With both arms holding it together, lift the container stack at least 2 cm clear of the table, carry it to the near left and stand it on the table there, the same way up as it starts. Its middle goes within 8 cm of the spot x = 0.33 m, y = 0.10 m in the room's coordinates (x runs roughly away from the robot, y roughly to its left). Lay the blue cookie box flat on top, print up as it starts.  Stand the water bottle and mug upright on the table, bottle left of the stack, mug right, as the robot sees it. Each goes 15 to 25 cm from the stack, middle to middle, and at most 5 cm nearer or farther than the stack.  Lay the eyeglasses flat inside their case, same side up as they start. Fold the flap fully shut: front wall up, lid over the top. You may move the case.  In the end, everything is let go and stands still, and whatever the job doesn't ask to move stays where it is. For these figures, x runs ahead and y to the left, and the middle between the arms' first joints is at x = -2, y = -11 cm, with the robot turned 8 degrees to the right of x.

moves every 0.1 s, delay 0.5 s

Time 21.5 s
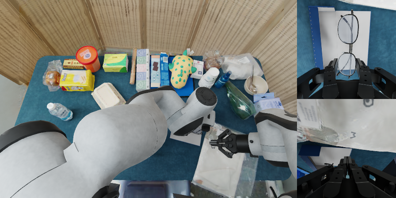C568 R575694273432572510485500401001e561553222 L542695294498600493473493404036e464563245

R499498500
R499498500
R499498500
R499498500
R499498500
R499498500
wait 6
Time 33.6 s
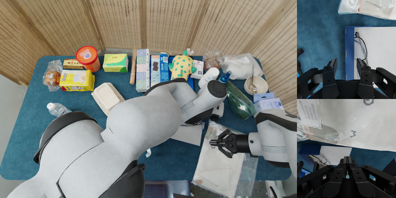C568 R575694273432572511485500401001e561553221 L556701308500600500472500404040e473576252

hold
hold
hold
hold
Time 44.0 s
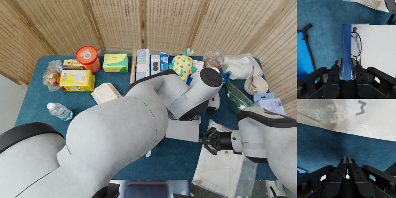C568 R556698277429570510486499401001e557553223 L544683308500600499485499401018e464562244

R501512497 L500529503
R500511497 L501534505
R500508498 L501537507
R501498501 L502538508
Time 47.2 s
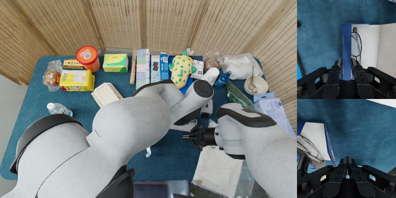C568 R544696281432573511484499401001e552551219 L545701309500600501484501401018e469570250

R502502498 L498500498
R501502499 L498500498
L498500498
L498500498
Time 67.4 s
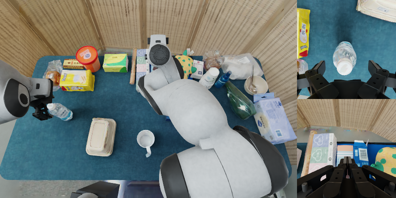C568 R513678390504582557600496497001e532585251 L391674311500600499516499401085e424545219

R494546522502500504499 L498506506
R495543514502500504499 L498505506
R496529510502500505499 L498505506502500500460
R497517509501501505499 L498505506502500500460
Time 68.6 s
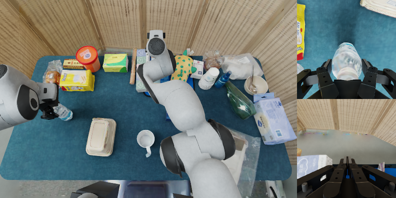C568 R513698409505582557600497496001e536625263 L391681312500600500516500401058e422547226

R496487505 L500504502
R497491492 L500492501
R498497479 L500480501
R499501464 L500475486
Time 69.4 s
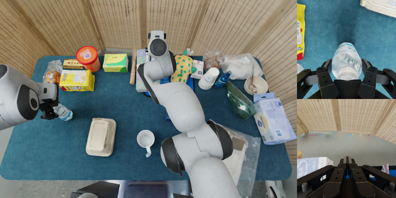C568 R512699411501580561600501497001e536626263 L390681312500600500516500401058e422546225

R512496432495504498499 L505484433
R513497431496504498499 L504492450
R514498430496504498499 L501498469502501502490
R514499431496504498499 L499499485502501503490
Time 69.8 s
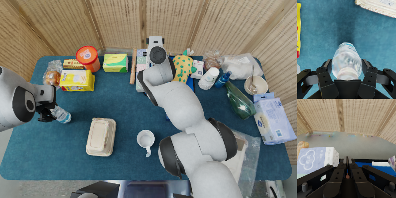C568 R509700404499579562600502500001e533615261 L389679305501600498516498401058e424545219

R514499432496504498499 L497499494502501503490
R514499444496504498499 L496497497502501503490
R514499456496504499499 L495498498501501503490
R515486467496504499499 L495499498
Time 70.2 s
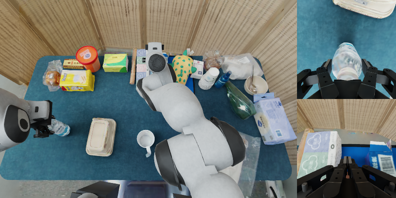C568 R508699392499579561600501500001e529602257 L391680290503600498517498401058e426543209

R515472476497504500499 L495501498
R515459466490504500515 L495501498
R514451452483504499515 L495501498
R512463427471503499540 L495501498
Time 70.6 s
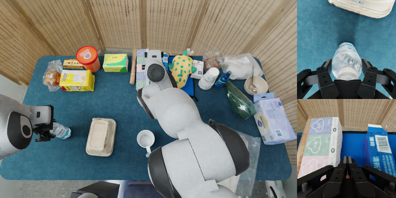C568 R507699382500580560600500499001e526593253 L392681289502600499517499401058e426543208

R511477408464501500528e542434467 L495501498
R510492396460500500540e539445470 L496501498
R510502394460499501537 L496501498
R511507408466500500537 L496501498
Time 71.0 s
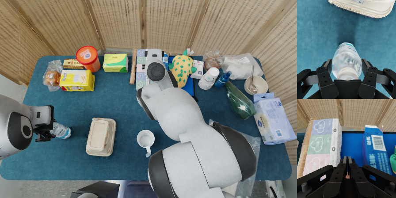C568 R508691379502584554600500496016e529585249 L392681289502600499516499401058e426543208

R510508422472500500524 L496501498
R510507444483500499511 L496501498
R510504460490501499500 L496501498
R511501471495501499500 L497501498
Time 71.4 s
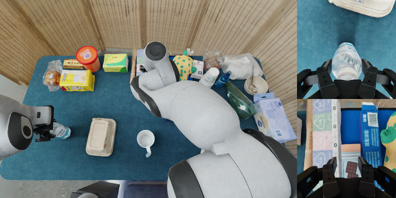C568 R507686360501597523600500496056e536575245 L391681289502600500516499401058e426543208

R511500475496501498500 L497501498
R512499476497501498500 L497501498
R512499476497501498500 L498501497
R511500477497501498500 L498501497
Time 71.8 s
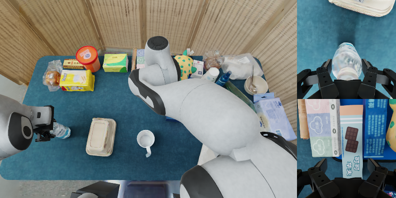C568 R507688346499600503600501497080e539571243 L391681289501600500515500401058e426543208

R510502478497501498500 L499501498
R508505481497501498500 L500501498
R505508485497501499500 L500501498
R503509491 L501501498
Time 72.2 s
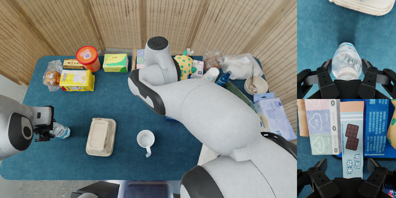C568 R507687345499600502600501497080e539570242 L391681289500600500515500401058e426543208

R501507498 L501501498
R499504502 L501501498
R498501505 L501501499
R498501505 L501501499
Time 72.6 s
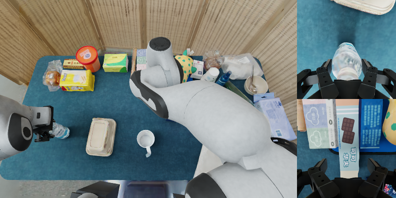C568 R509686341500600500600500497080e540568240 L390681289500600500516500401058e426543208

R498501505 L501501499
R498501505
R498501505
R498501505
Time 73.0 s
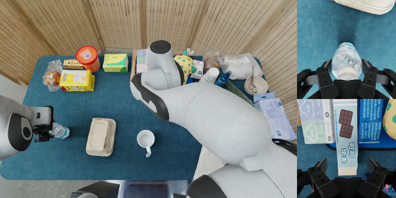C568 R510688339500600499600500496080e540567240 L390681289500600500516500401058e426543208

R498502505
R499502504
R499503503
R499504502
R499503501
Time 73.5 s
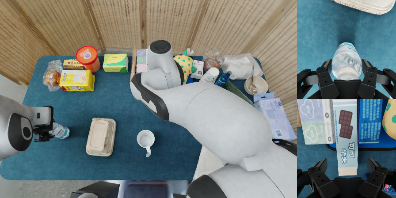C568 R510687339500600499600500496080e540567240 L390681289500600500516500401058e426543208

R499502501
hold
hold
hold
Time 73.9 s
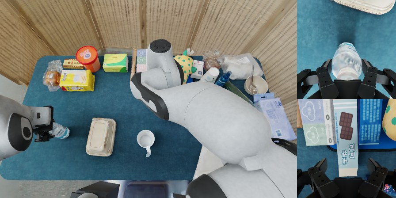C568 R510688340500600499600500496080e540568240 L390681289500600500516500401058e426543208

hold
hold
hold
R501513498500497500500
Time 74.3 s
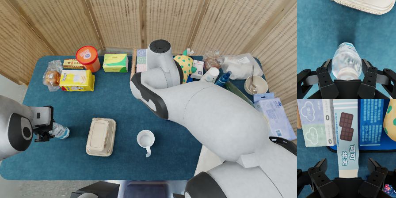C568 R510688340500600499600500496080e540569241 L390681289500600500516500401058e426543208

R502526498500495500500
R502539499500495500500
R502548499501495500500
R503543500501496499500
R503534500501496499500
R504519501501496499460 L501501499500500499527
R504506503501496499460 L501501499500500499527
R504499504502496499460 L501501499500500499527
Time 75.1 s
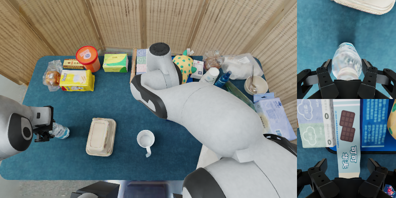C568 R509698340499600499600501496080e539572244 L390681289500600500516500401058e426543208

R504497504502496499460 L501499500500500500520
R504498503502496499460 L499495504501500500509
R504499502501496499460 L499492507
R504499502501497499460 L499492507
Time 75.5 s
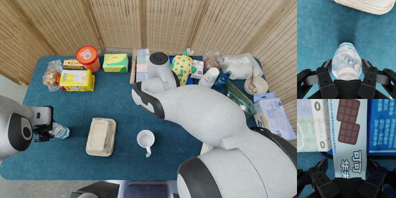C568 R509705339499600498600501496062e539576247 L390682289500600500516500401064e426543208

R504499502501498499460 L499493506
R504499501 L500494504
R503499501 L501496502
R502499500 L502497500
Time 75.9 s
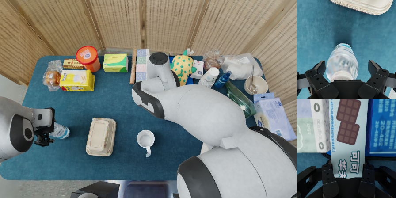C568 R509705340499600499600501498046e539576247 L391683287500600498516498401085e426543209

L502498499
R500485499 L502487499
R500471499 L502476499
R500444498 L502460499
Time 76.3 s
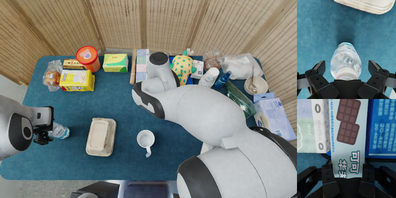C568 R510705340500600500600500500046e539576247 L390682289500600499516499401085e426543208

R500420496 L502448499
R483418477 L501440499
R464427459 L499438498
R443453438498502500490 L488439498
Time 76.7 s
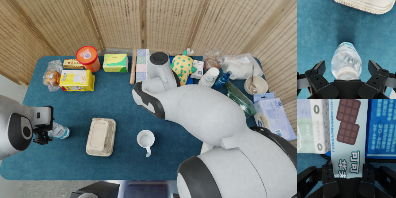C568 R510702341500600500600500500046e539573245 L390679289500600499516499401085e427543205

R430477421498504500490 L477441498
R426493413497505500490 L470453498
R428498413498505499490 L466464497
R432497417499506499490 L474481497
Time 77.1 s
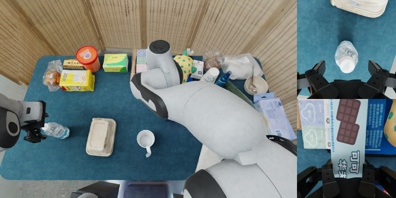C568 R505681340500600502600500501046e539566238 L390663289501600499516499401085e431544195

R435494421500506499490 L483494496498502501500
R436491423501506500490 L490501497498503501500
R436491425501505500490 L494504497498503501500
R437491426501505499490 L494504497498503501500
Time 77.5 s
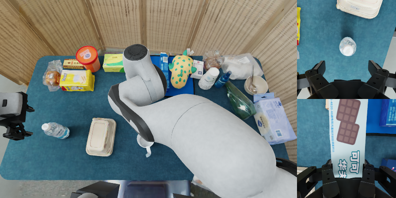C568 R481678318500600499600500500046e534559228 L384647290501600501518501402085e433544188

R437492427501505499490 L494504497498502501500
R447498437501505499490 L494504498
R456504446501505499490 L495504499
R476513466501504499490 L496504500
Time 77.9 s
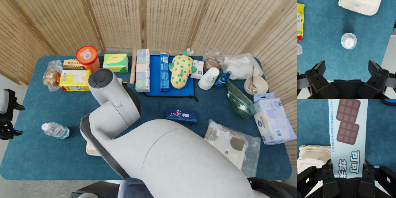C568 R459678297499600499600501497046e528557221 L382646289501600502517501402085e433544187

R490522483500504499490 L498503501
R499525494500504499490 L499503501
R502525499500504500490 L499501502
R501522499500504500490 L499500502
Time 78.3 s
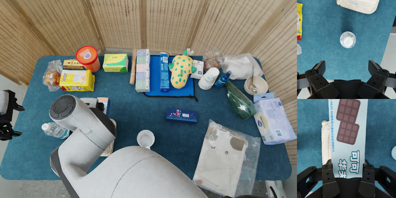C568 R441677279500600500600500496046e524557217 L381646289500600500516500401085e433544187

R501519498500503500490 L499499503
R500513498500503499490 L499498502
R500508498500503499490 L499499502
R500505498500504499490
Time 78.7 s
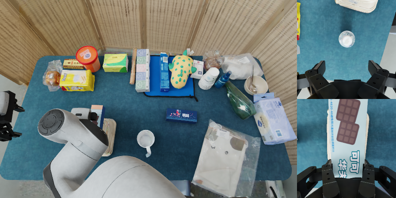C568 R440683277500600500600500495046e522558217 L381647288501600499516499401085e433544188

R499503498500504500490
R499503498500504500490
R499503498500503500490
R500503498
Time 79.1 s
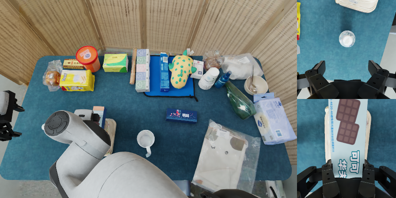C568 R440686277500600499600500496046e521559219 L380647289500600500516500401085e433544188

R500503498
R500502498
hold
hold
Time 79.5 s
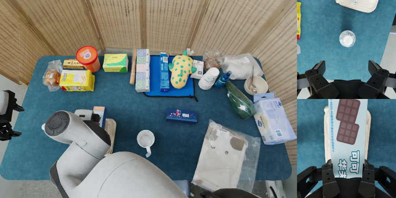C568 R440686277500600499600500494046e521559219 L380647289500600500516500401085e433544188

hold
hold
R500499499500500500529
R500499499500500500529
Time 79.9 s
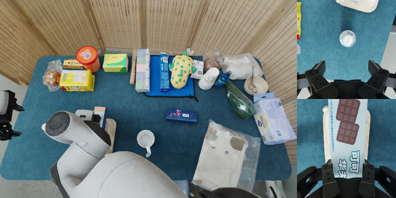C568 R440687277500600499600500492046e520559219 L380647289500600500516500401085e433544189

R500499500500500500529
R500499500500500500521
R501499500500500499509
hold
hold
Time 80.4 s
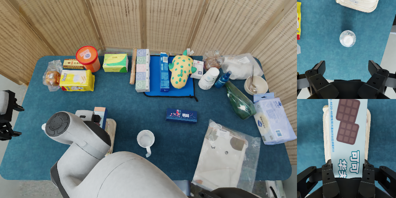C568 R440687276500600499600500493053e520559219 L380647289500600500516500401085e433544189

hold
hold
hold
hold
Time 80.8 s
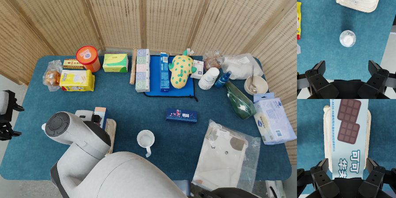C568 R440687276500600500600500493074e520559219 L380647289500600500516500401085e433544189

hold
R501488500
R500476500
R500459501
R499444500
R509435498
R518432495
R537439493498500503500
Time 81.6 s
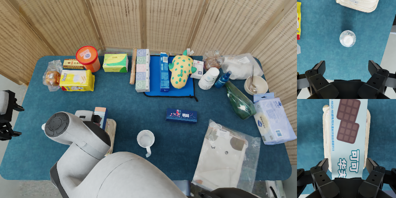C568 R440686276501600499600499493074e521558218 L380647289500600500516500401085e433544189

R554448494498499503500
R558462494498498503500
R556473492498498502500
R537486490498498502500
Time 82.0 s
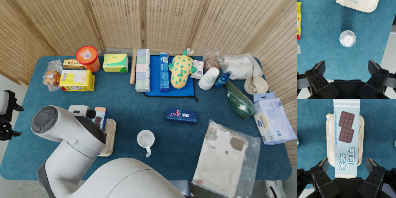C568 R442667278503600502600497491074e527553211 L380647289500600500516500401085e433544189

R521494489497498503500
R508500490497498503500
R504502492497497503500
R502502494497497503500
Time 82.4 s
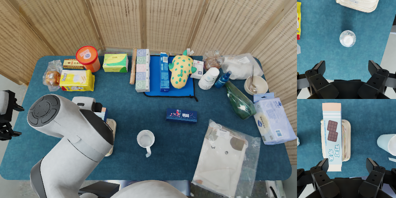C568 R455655279502600502600498490074e534548204 L380647289500600500516500401085e433544189

R502501495498497503500
R502500497498498503500
R502499498
R501498499
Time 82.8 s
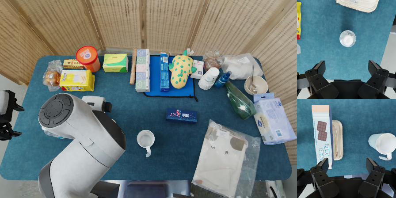C568 R459654277503600501599497490074e538546199 L380647289500600500516500401085e433544189

hold
hold
R498500499
R498501500
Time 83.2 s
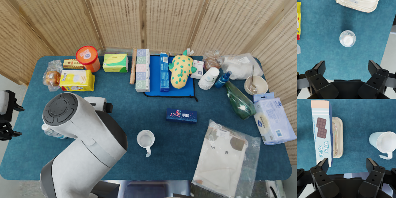C568 R460654276501600499600499492074e538546199 L380647289500600500516500401085e433544189

hold
hold
hold
hold
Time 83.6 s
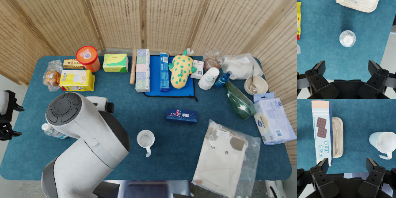C568 R460654276500600499600500492074e539546198 L380647289500600500516500401085e433544189

hold
hold
hold
hold
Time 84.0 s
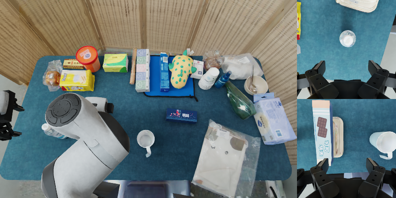C568 R460654276500600500600500492074e539546198 L380647289500600500516500401085e433544189

hold
hold
hold
hold
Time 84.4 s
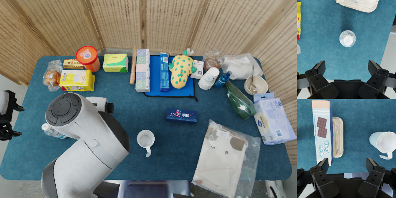C568 R460654276500600500600500492074e539546198 L380647289500600500516500401085e433544189

hold
hold
hold
hold
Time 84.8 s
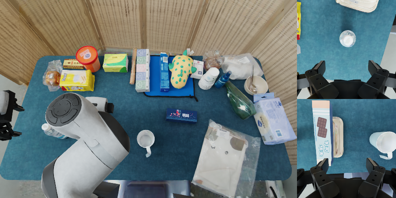C568 R460654276500600500600500492074e539546198 L380647289500600500516500401085e433544189

hold
hold
hold
hold
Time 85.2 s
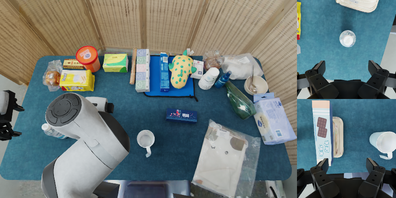C568 R460654276500600500600500492074e539546198 L380647289500600500516500401085e433544189

done
